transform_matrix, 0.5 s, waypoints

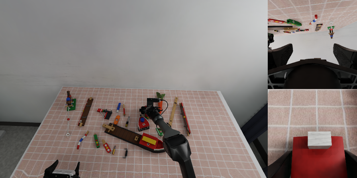R 602 -127 20, 64 -1 -77, 0 -100 1, 66. L 177 300 130, 93 1 -36, 3 99 11, 100. Camera -43 -37 890, 70 2 -71, 3 -100 0
right matrix: 0.769 -0.003 0.639 0.602 0.003 -1.000 -0.009 -0.127 0.639 0.009 -0.769 0.020; gripper: 0.066
left matrix: -0.355 0.035 0.934 0.177 0.113 0.994 0.006 0.300 -0.928 0.108 -0.357 0.130; gripper: 0.100

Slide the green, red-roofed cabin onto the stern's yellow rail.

right matrix: 0.771 -0.004 0.637 0.600 0.004 -1.000 -0.010 -0.127 0.637 0.010 -0.771 0.054; gripper: 0.025
